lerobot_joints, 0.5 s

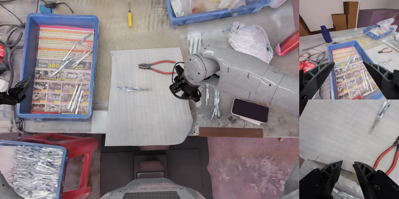R joints -27 -46 -7 -94 0 20 58, 351 -129 53, -8 15 -99, 90 44 0, 33. L joints 106 -70 -139 -113 9 37 -75, 361 410 247, 77 -30 -57, -36 -93 -1, 79. Camera 147 1 866, 21 0 -98, -2 -100 0
{"right_j1.pos": -27.0, "right_j2.pos": -46.3, "right_j3.pos": -7.0, "right_j4.pos": -94.0, "right_j5.pos": 0.4, "right_j6.pos": 20.4, "right_j7.pos": 57.9, "right_grip.pos": 42, "left_j1.pos": 106.1, "left_j2.pos": -69.8, "left_j3.pos": -138.7, "left_j4.pos": -112.9, "left_j5.pos": 8.9, "left_j6.pos": 37.4, "left_j7.pos": -75.5, "left_grip.pos": 100}

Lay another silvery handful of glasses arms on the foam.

{"right_j1.pos": -27.0, "right_j2.pos": -42.5, "right_j3.pos": -7.1, "right_j4.pos": -94.4, "right_j5.pos": -2.4, "right_j6.pos": 13.3, "right_j7.pos": 59.1, "right_grip.pos": 44, "left_j1.pos": 106.1, "left_j2.pos": -69.8, "left_j3.pos": -138.7, "left_j4.pos": -112.9, "left_j5.pos": 8.9, "left_j6.pos": 37.4, "left_j7.pos": -75.5, "left_grip.pos": 100}
